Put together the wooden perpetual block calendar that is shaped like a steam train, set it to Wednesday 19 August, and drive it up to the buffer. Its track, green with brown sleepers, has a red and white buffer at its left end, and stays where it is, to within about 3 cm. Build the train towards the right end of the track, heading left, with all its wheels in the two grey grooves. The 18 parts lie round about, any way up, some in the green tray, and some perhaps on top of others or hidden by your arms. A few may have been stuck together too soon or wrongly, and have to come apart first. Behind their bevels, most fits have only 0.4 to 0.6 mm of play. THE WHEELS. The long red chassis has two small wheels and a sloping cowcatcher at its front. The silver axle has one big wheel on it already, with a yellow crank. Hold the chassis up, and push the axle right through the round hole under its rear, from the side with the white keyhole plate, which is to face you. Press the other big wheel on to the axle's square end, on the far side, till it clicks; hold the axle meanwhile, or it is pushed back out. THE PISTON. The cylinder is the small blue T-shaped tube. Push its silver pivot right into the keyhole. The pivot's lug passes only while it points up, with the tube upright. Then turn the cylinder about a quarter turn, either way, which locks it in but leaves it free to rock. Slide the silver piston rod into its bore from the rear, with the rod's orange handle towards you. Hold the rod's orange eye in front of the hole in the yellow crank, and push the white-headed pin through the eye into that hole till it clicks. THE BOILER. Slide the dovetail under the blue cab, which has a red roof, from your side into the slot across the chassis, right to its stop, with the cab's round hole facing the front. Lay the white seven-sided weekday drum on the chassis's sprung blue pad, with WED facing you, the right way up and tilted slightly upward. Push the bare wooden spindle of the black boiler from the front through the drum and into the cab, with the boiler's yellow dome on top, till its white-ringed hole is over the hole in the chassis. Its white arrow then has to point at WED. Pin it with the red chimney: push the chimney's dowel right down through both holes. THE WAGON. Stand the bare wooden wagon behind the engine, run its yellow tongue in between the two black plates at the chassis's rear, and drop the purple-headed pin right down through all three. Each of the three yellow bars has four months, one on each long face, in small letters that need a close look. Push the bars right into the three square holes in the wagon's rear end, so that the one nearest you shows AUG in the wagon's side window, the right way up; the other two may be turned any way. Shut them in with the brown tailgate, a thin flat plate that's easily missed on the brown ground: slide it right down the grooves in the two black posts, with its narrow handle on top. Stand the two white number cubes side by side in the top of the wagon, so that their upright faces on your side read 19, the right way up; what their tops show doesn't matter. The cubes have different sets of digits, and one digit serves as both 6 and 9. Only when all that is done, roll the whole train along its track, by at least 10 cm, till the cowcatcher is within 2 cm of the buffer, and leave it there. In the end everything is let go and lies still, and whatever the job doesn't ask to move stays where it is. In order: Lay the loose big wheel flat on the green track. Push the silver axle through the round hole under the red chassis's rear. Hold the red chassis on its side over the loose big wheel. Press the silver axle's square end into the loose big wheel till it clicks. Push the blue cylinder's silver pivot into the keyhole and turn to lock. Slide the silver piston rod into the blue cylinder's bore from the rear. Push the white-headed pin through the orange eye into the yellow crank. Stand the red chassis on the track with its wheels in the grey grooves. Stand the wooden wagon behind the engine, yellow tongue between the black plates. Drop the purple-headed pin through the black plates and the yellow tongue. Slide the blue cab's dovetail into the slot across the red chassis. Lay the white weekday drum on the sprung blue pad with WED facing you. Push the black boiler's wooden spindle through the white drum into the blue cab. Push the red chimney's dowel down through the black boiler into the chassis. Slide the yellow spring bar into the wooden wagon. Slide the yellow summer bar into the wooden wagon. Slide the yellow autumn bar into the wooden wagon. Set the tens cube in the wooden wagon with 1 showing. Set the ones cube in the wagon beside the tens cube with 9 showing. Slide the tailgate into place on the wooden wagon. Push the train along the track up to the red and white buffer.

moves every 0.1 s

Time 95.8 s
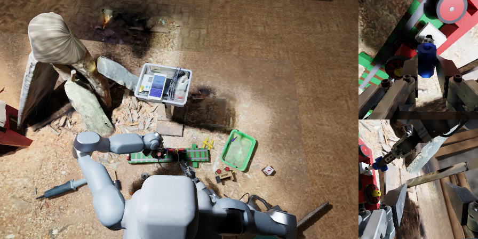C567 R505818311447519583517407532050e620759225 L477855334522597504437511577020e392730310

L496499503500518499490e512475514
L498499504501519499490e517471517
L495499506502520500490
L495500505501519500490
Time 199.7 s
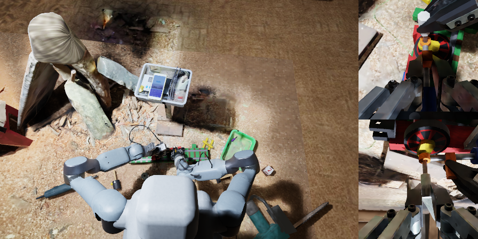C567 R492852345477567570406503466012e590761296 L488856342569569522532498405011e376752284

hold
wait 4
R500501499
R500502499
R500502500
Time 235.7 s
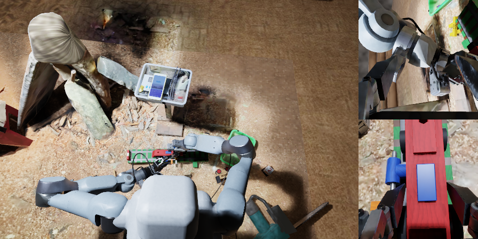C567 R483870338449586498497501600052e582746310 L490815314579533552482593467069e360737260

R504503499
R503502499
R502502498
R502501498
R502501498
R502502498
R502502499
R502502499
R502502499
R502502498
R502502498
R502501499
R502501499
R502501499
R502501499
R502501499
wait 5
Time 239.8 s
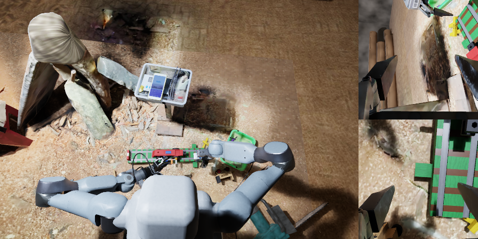C567 R536857321475597498485498599079e613721294 L490815314579533552482593467069e360737260

R523502490500498496500
R529502490501498495500
R536504487501498495500
R524503490501499496500
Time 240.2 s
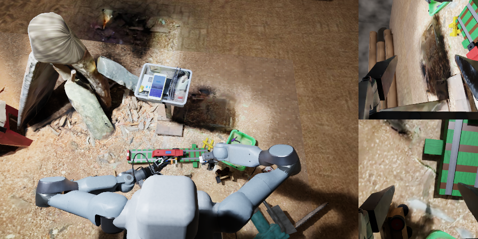C567 R548858316482598498482498598079e617718290 L490815314579533552482593467069e360737260

R523504490501499496500
R528505490501498496500
R536507487501498495500
R525504491500498496500
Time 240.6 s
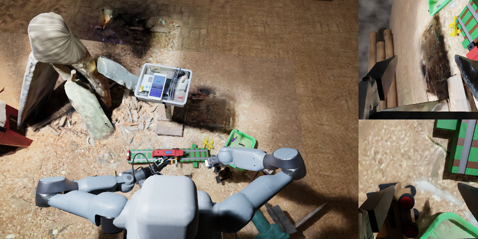C567 R560860312488599499479498598079e620716285 L490815314579533552482593467069e360737260

R523506490500498496500
R527508491501498496500
R532510487501498495500
R524508491501499496500
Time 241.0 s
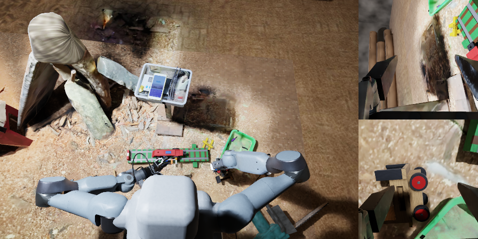C567 R570863307494600500476499597079e622715282 L490815314579533552482593467069e360737260

R519507494501499497500
R518508495501499497500
R518508494
R514507494500499498500
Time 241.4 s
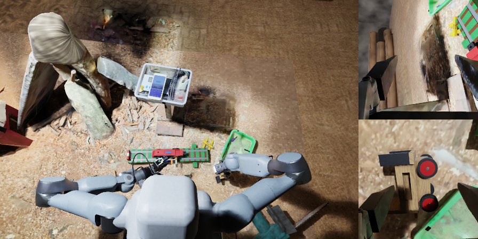C567 R577866305498600501474499597079e623715281 L490815314579533552482593467069e360737260

R512506496
R509505497500499498500
R508504497
R507504497
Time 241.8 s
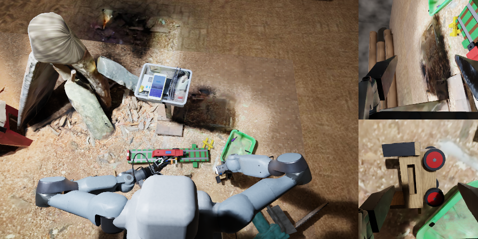C567 R580867304500600501473499596079e623716280 L490815314579533552482593467069e360737260

R507504498501500499500
R507504498
R505503497
R503502498
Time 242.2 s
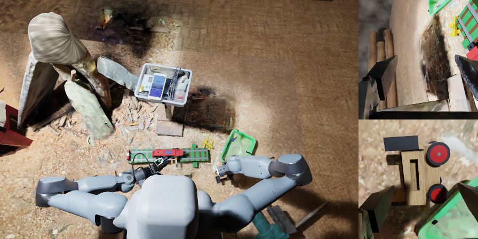C567 R583868303501600502473499596079e623716280 L490815314579533552482593467069e360737260

hold
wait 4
R499510499
R499518498
R498519498
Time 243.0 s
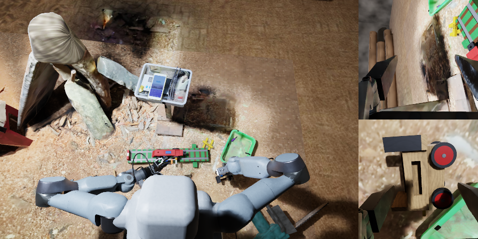C567 R583873302501600502473499596079e622719281 L490815314579533552482593467069e360737260

R498516500
R498513501
R499510501
R499508502
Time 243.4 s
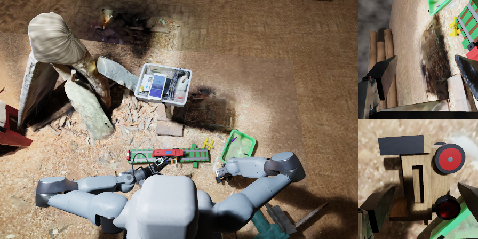C567 R583878302501600502473499596079e620723284 L490815314579533552482593467069e360737260

R498507502
R498507502
R498507502
R499506502
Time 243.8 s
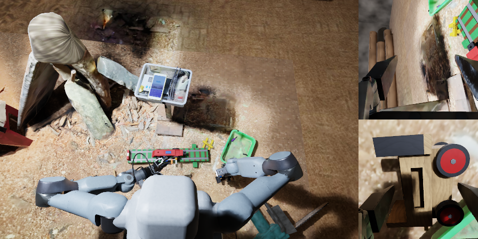C567 R583880302501600502473499596079e619725285 L490815314579533552482593467069e360737260

R498503502
R498500502
R498499502501500501460
R498499502501500501460
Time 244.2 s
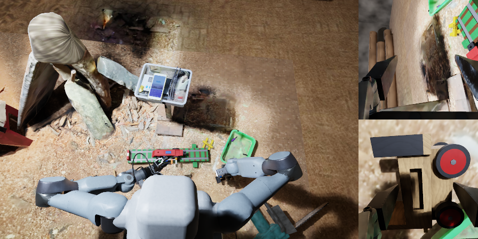C567 R583881302501600502473498596063e619725285 L490815314579533552482593467069e360737260

R498499501500500500460
R498500501500500500460
R498500501500500500460
R498500501500500500460
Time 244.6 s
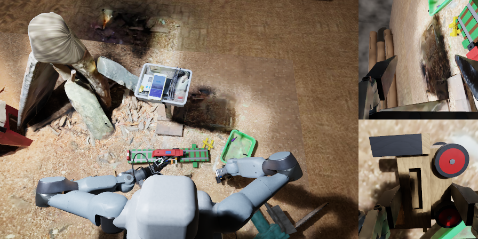C567 R583881302501600502473498596057e620724284 L490815314579533552482593467069e360737260

R498500500
R498500500
R498500501
R498500501
R498500500
R498500500
R498500501
R498500501
R498500500
R498500500
R498500501
R498500501
R498500500
R498500500
R498500501
R498500501
R498500501
R498500500
R498500500
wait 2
R496486501500501501490 L498500498496497495505
R494472501499502503490 L497499496491493489505
R487473505497506507490 L495501494489492487500
R479481507496510511490 L495501493489492487500
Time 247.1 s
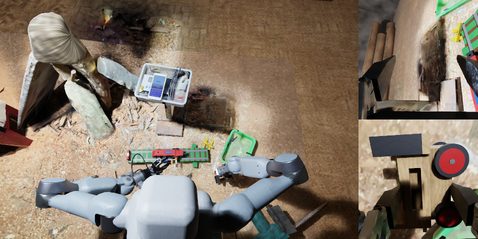C567 R579873302494600498479500598057e622720281 L489814313579527555500590456074e360738259

R475484509496512513490 L495501494489492488500
R476483511495512513490 L496500494489492488500
R476483511495512513490 L495500494489492487500
R476483512495513513490 L495501494489493487500
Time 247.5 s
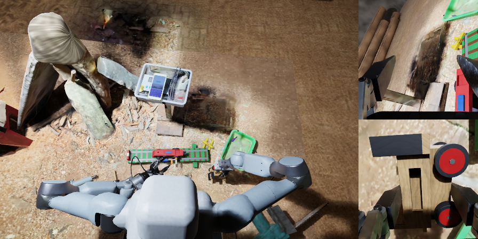C567 R569867304474596493497506600057e625719277 L487813311577522560522579443074e360740257

R476484510495513513490 L495502494488493487500
R476484509495513513490e506506488 L495501494488492487500
R476484508494513513490e505507488 L495500493489492488500
R475484508494513514490 L496501492489492488500
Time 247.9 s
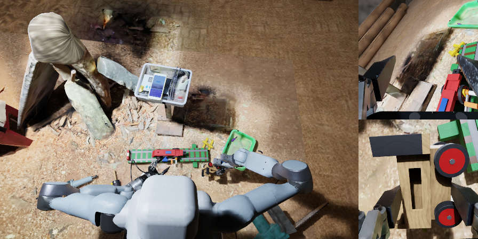C567 R558861307454589492514516598057e626721273 L484812310573518566542563435074e360742256

R475484508495512514490 L496501492489492487500
R477485507495512513490 L496501492488492487500
R476485507494513513490 L495501493488492487500
R475484507494513513490 L496499493489493487500e501506490
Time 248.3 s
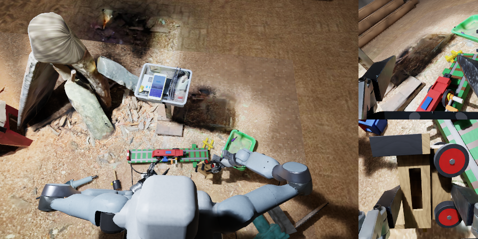C567 R548855309437577495527528592057e627723271 L482812308568516571560542432074e361744254

R476484506494512513490 L497500493489493487500e501506490
R476484506494512514490 L496500494489492487500
R475484507494513514490 L497498494489492487500
R475484506494513513490e501512492 L497498493488492487500
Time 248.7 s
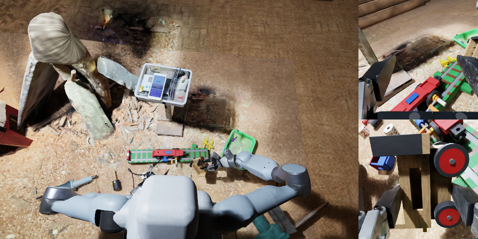C567 R538849312423564503537542583057e627726270 L479812307563516576574519435074e362747251

R474484505495512514490e501513492 L497499493488492486500
R474483505495512514490 L497499493489492486500
R475484504494512514490 L498500495494496493500
R473482505494512514490 L500500496498499498500
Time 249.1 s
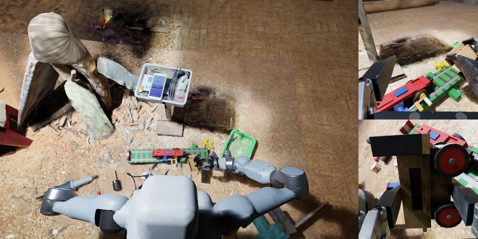C567 R529843314413548514542556571057e627731267 L478812305559516579580501440074e362748250

R472482504494512514490
R472482504494512514490
R472482504494511515490
R472482504494511515490
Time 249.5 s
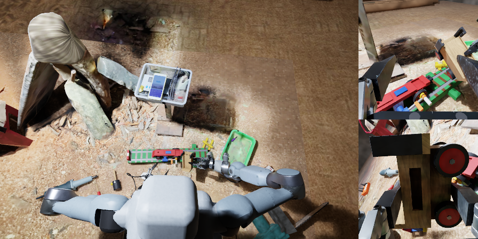C567 R519836317409532527542570558057e625737267 L478812305559516579580500440074e362748250

R472482504494512514490
R472482503494512514490e496520493
R472481503494512515490e494522493
R472481505494513515490
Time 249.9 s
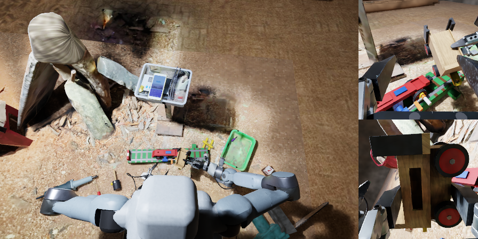C567 R509830319411517542536582544057e623744266 L478812305559517579580500440074e362748250

R481487501497507509490
R483488500498505508490
R485487505497507509490
R481486502497507509490 Le499500495
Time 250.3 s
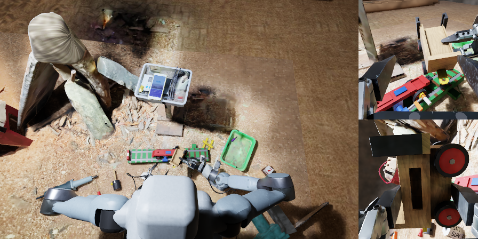C567 R502827320414509550531588536057e621750265 L478812305559517579580500440074e362748250

R488490501498504506490 Le499500494
R491492501499503505490
R491491503499504505490e497510492
R490491502499504505490e497511491
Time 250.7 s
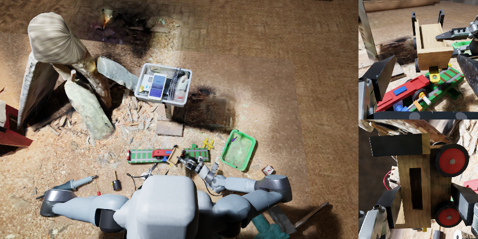C567 R499825321417505555527591532057e619753264 L478812305559517579580500441074e362748249

R491491502499503505490
R492492503499503504490
R492491503499503504490
R491491502499503505490
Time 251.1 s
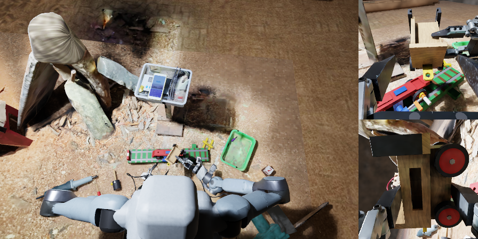C567 R497823322419503559524593528057e618756263 L478812305559517579580500440074e362748249

R493493501500502504490e498508492
R496495500e500505492
R500497502
R500497502
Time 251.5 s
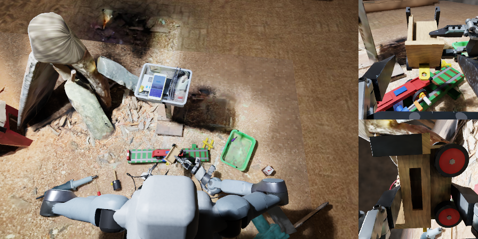C567 R495822321420501560522593528057e617758261 L478812305559517579580500440074e362748249

R500497502
R499497501
R499497501
R500497501
R500497501
R499497501
R499497501
R499497501
R499497501
R499497501
R499497501
R499497500
R499498500
hold
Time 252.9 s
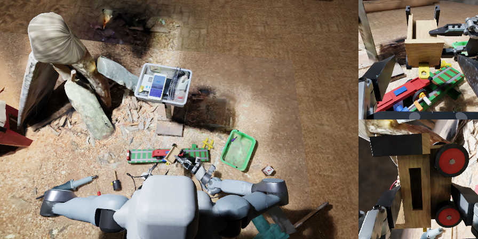C567 R495822322420501560522593528057e618758261 L478812305559517579580500440074e362748249

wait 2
L505502508
L509504514
L510503517
L507503514
